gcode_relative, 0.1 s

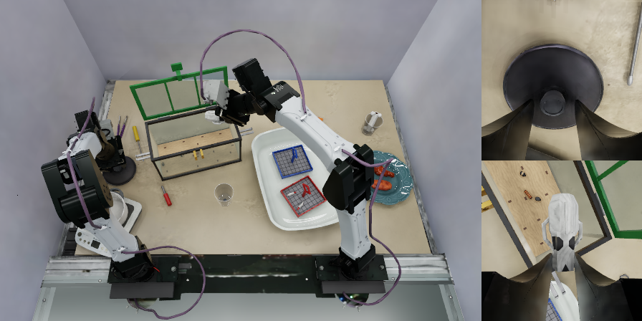R 403 56 222, 30 66 -68, 95 -17 26, 25. L 336 442 33, 33 10 -94, 28 -96 0, 46. Camera -150 22 976, 47 0 -88, -1 -100 0

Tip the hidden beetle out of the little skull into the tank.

T1 G91 G1 X0.0 Y0.0 Z0.0 A0.0 B0.0 C0.0 S0.0
T2 G91 G1 X0.0 Y0.0 Z0.0 A0.0 B0.0 C0.0 S46.1
